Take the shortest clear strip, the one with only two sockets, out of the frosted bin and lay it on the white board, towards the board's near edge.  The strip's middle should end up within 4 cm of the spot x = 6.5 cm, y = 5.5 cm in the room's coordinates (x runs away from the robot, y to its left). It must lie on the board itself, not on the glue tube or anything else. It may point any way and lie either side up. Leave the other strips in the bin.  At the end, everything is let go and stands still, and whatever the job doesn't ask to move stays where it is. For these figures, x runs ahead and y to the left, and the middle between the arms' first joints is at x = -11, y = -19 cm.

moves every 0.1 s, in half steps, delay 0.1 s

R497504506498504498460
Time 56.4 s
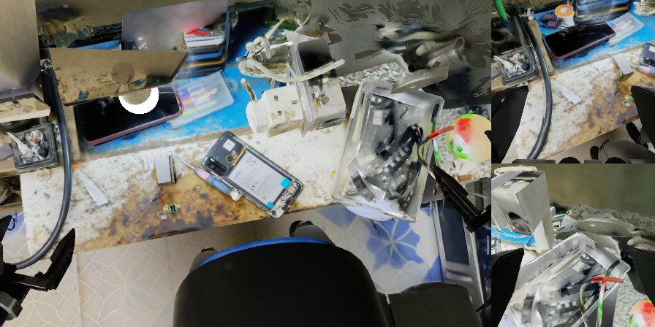C580 R568628277450525583586504550082e567635213 L436632256518554582598497480082e447632196

R496506509497510495460
R488512520494520491460
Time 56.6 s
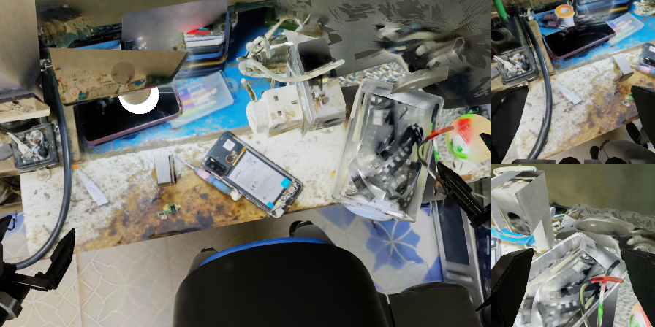C580 R568629278452526584587504548048e566636213 L436632256518554582598497480082e447632196

R484518530492528488477
R479526539488536488490e484510507
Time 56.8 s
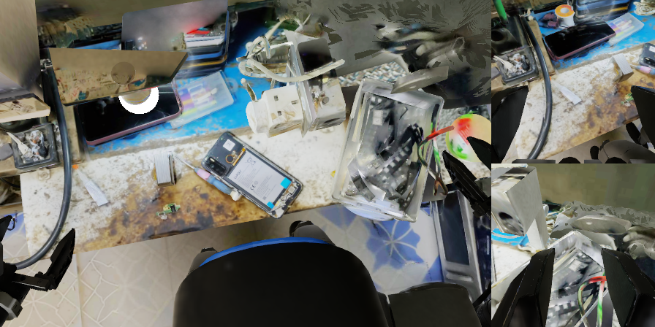C580 R567630280460529587591503541027e564637213 L436632256518554582598497480082e447632196

R476530542484540485500e512488488
R470536543480542486500
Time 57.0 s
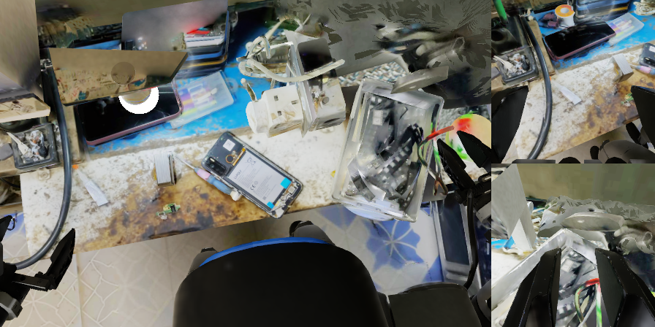C580 R566633285475534591596499527025e566636213 L436632256518554582598497480082e447632196

R460542541479540492500
R452548538480538500500
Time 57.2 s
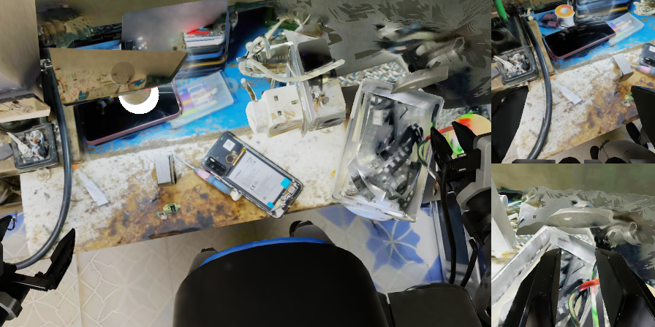C580 R565636289490541591599494514025e570633213 L436632256518554582598497480082e447632196

R455550532479538502500
R463554522478532500500
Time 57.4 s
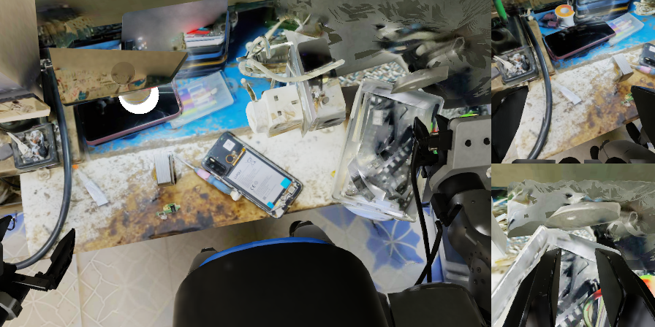C580 R561639293501544590600497500025e570635219 L436632256518554582598497480082e447632196

R473560511476526498500e471526549
R483562505478520498500e485510517
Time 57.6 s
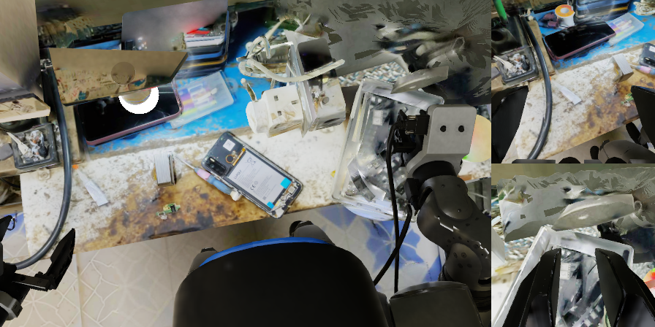C580 R558644295509551586600496491025e567638225 L436632256518554582598497480082e447632196

R481554505485516503500
R481544505491512506500
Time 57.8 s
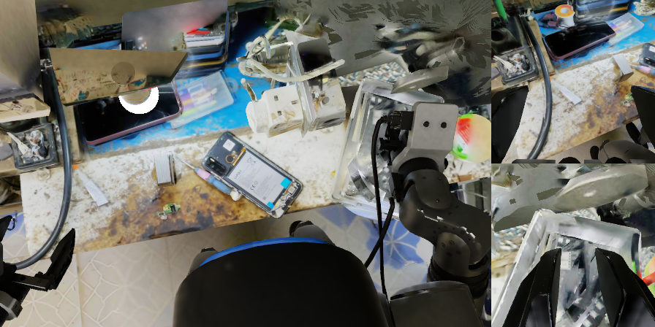C580 R557650295513556582599497487025e565639225 L436632256518554582598497480082e447632196

R487538504495510505500
R490532500497506504500
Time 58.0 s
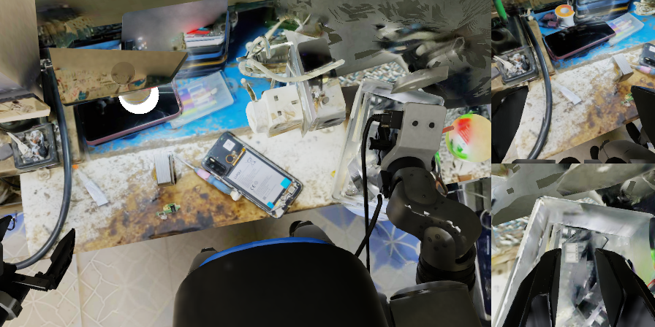C580 R556654295515558580599498483025e564640225 L436632256518554582598497480082e447632196

R492528499497504504500
R492518499
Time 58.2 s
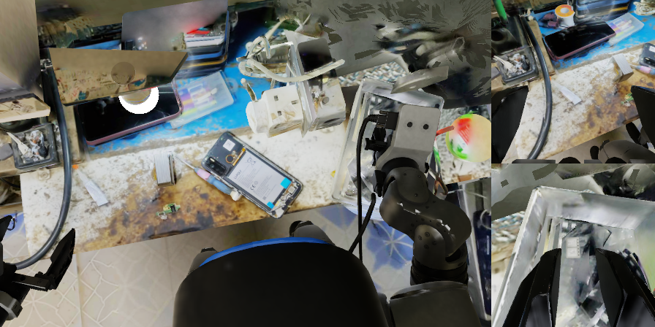C580 R555657294516560579598498481025e563640224 L436632256518554582598497480082e447632196

R494510501
R494504501e509494494
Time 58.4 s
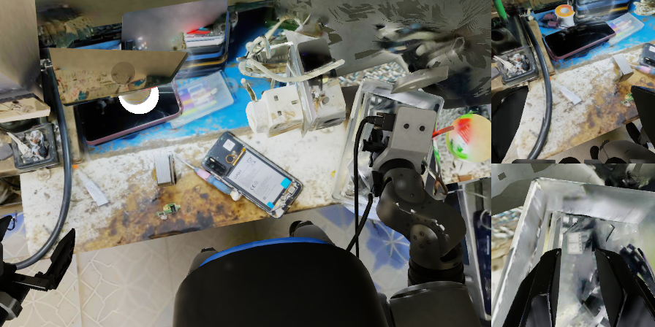C580 R555658294516560578598498481025e563640223 L436632256518554582598497480082e447632196

R496500501e511496498
R496498501
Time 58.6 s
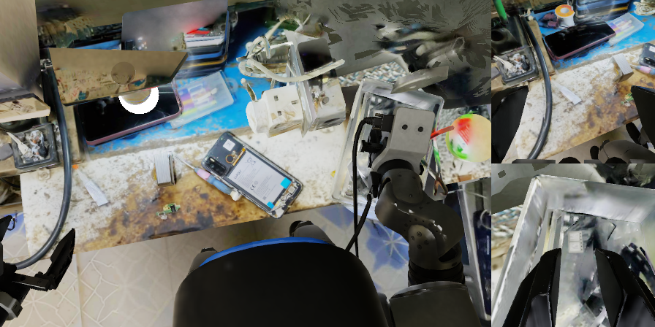C580 R555658294516560578598498482025e563640223 L436632256518554582598497480082e447632196

R496496501
R496496501
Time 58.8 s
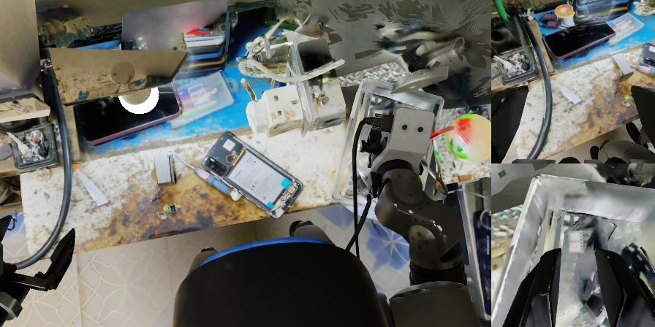C580 R555658294516560578598499481025e564639222 L436632256518554582598497480082e447632196

R496496501
R498496502
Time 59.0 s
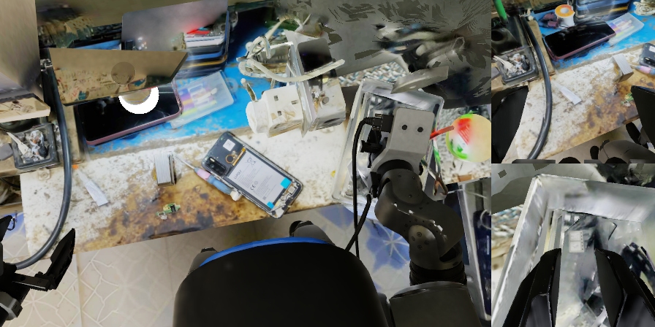C580 R555658294516560578598499481025e564639222 L436632256518554582598497480082e447632196

R496496501
R496496501
R496496501
R496496501
R496496501
R496496501
R497510504500500502493
R499522504500504502493
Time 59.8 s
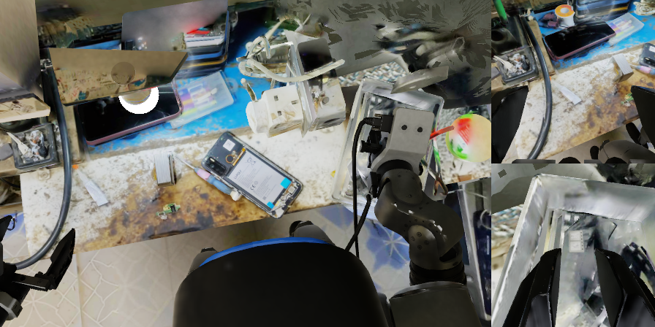C580 R554659294515560578598499482022e564640222 L436632256518554582598497480082e447632196

R503542505496508501500
R505554505494508501500
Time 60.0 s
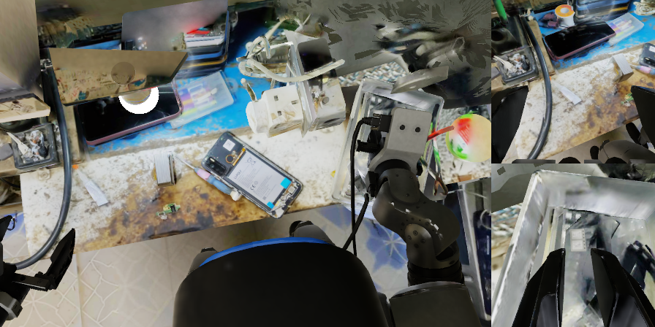C580 R554662295517561577598500479019e563640222 L436632256518554582598497480082e447632196

R505550505496506499500
R505540505498504500500
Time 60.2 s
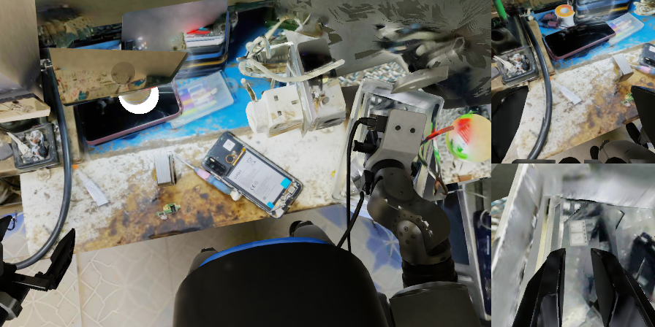C580 R555667295518563576597499477019e562640222 L436632256518554582598497480082e447632196

R501524504
R501514504
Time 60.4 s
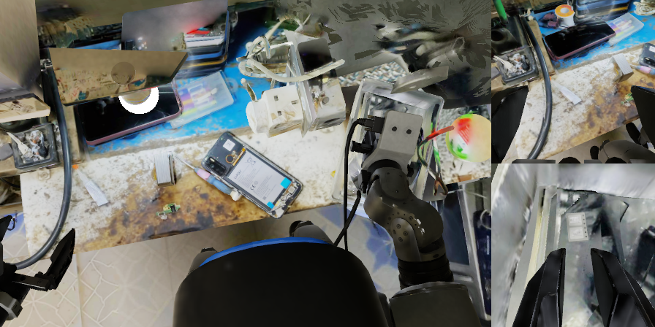C580 R555669296519563576597500476019e562640221 L436632256518554582598497480082e447632196

R500506502
R498506500
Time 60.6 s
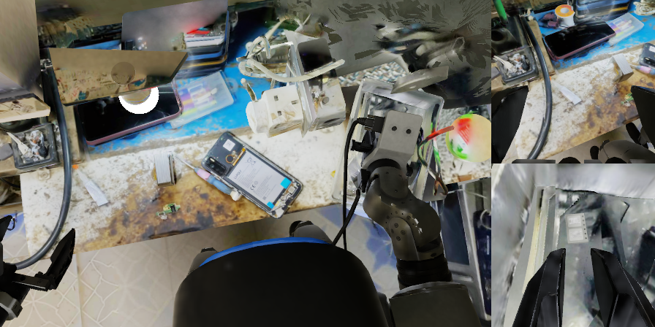C580 R555669296519562576597500476019e562640222 L436632256518554582598497480082e447632196

R498506498
R498504498
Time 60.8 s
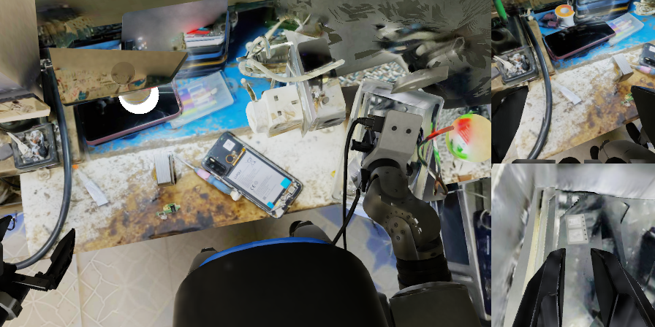C580 R555669296519562576597500476019e562640222 L436632256518554582598497480082e447632196

R498506498498498500507
R498506498498498500507
R500506498
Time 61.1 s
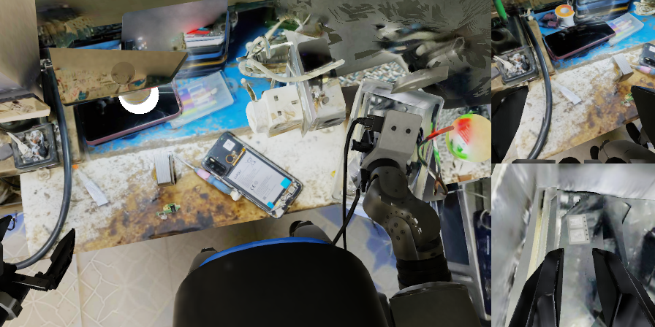C580 R555669296518562577597501477025e562640222 L436632256518554582598497480082e447632196

R503506496
R503506496
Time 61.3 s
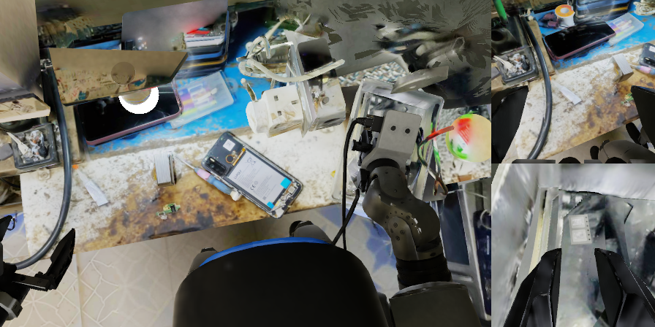C580 R555669296518562577597500477025e562640222 L436632256518554582598497480082e447632196

R503506496
R505506505
R506506513
R509506520
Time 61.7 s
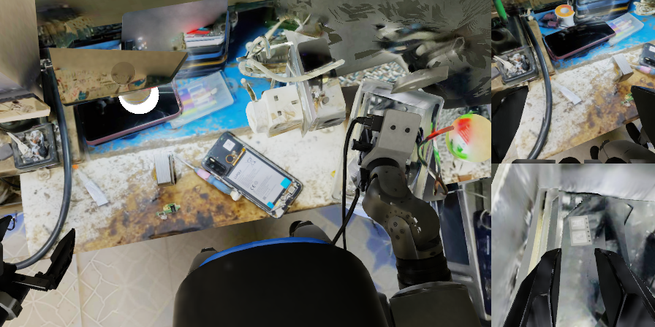C580 R555669298518562577597500477025e562640223 L436632256518554582598497480082e447632196

R508506522
R507506516
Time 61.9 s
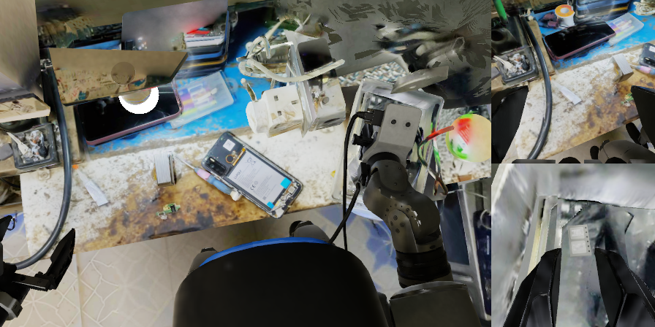C580 R556669300519561577597499477025e562641225 L436632256518554582598497480082e447632196

R504506509
R502504502498500500475
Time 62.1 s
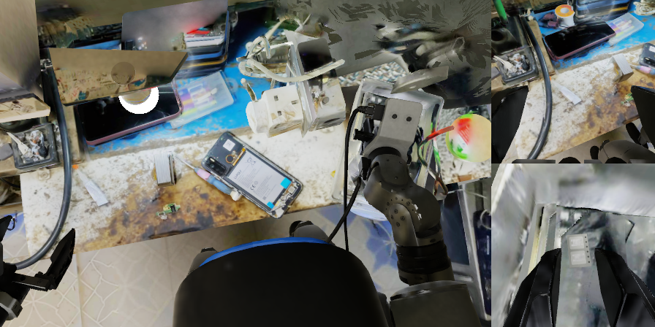C580 R556669301519561577597499477025e562641226 L436632256518554582598497480082e447632196

R502506500498500500475
R500504498498498500487
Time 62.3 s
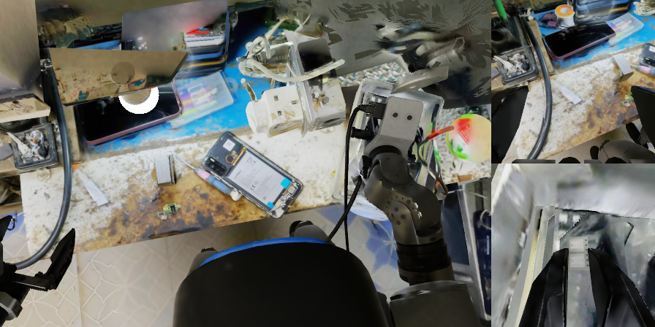C580 R556669301519561577597499476014e562641226 L436632256518554582598497480082e447632196

R500504498498498500487
R498504498498498502487
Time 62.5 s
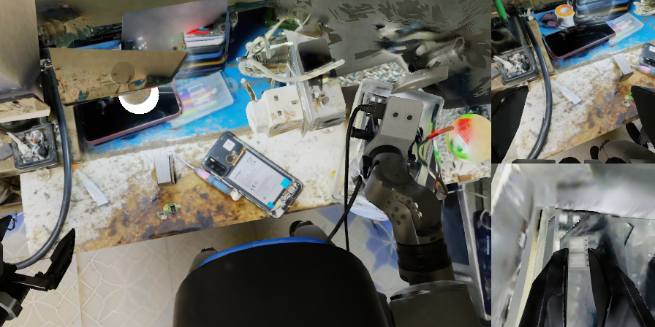C580 R556669301519561577597499477014e562641226 L436632256518554582598497480082e447632196

R499496496
R499488492496500499490
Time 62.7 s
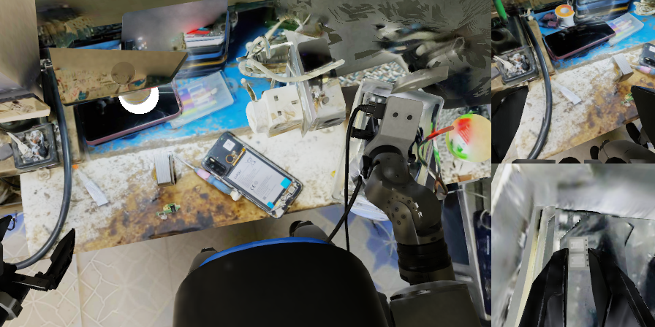C580 R556669301518562577597499477014e562641226 L436632256518554582598497480082e447632196

R497468485
R497450483
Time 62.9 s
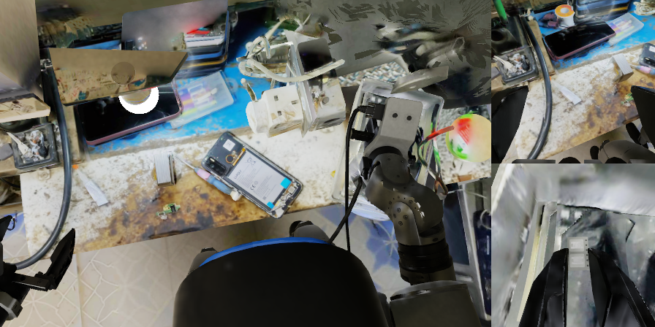C580 R556668299519564575597498477014e562641226 L436632256518554582598497480082e447632196

R494442479506496501490
R492442476506492501490
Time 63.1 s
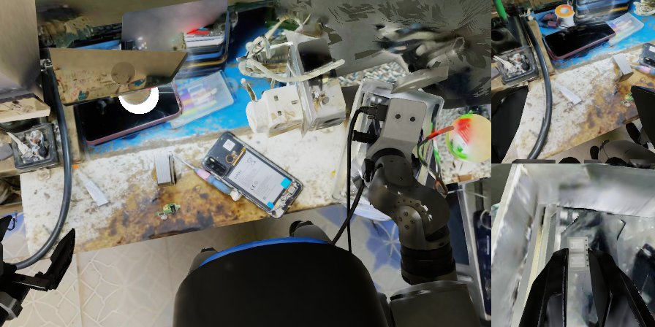C580 R555663298518563575598499478014e562641226 L436632256518554582598497480082e447632196

R494452479506492501490
R495462483504492501490
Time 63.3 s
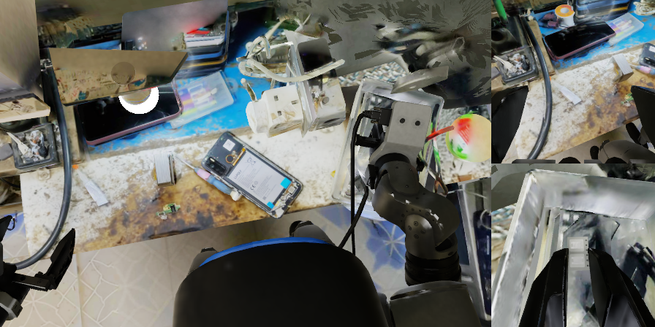C580 R555659295516562577598499480014e563640225 L436632256518554582598497480082e447632196

R498480489502494500490
R498488498
